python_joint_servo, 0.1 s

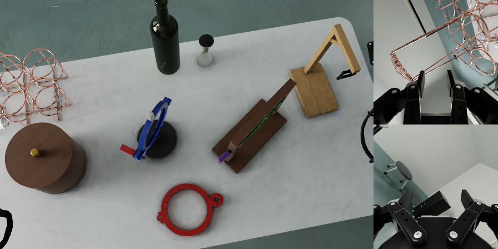R joints 48 -25 43 16 12 27 21, 615 -517 282, 98 -19 11, -19 -53 83, 87. L joints -50 62 -11 -83 14 20 -6, 532 444 253, 94 8 -32, -32 40 -85, 38. Camera 202 34 1011, 29 -4 -96, -14 -99 0
right.servo_j([0.831, -0.436, 0.749, 0.278, 0.203, 0.474, 0.360])
right.gripper.move(0.087)
left.servo_j([-0.879, 1.075, -0.200, -1.447, 0.244, 0.358, -0.105])
left.gripper.move(0.038)

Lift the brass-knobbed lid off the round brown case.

left.servo_j([-0.941, 1.118, -0.138, -1.538, 0.380, 0.390, 0.022])
